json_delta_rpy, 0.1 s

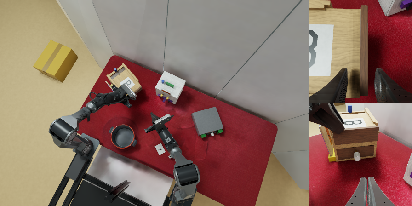R 318 23 153, 55 79 -28, 82 -57 0, 0. L 370 202 148, 53 -24 -81, -42 -91 0, 29. Camera 99 -110 1290, 24 13 -96, 42 -91 -1

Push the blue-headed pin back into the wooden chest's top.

{"right": {"position": {"x": 7.1, "y": 11.5, "z": -2.4}, "rotation": {"roll": 0.0, "pitch": 0.1, "yaw": -0.6}}, "left": {"position": {"x": 0.3, "y": 6.8, "z": 5.3}, "rotation": {"roll": 0.0, "pitch": 0.3, "yaw": 0.9}, "grip": 0.44}}
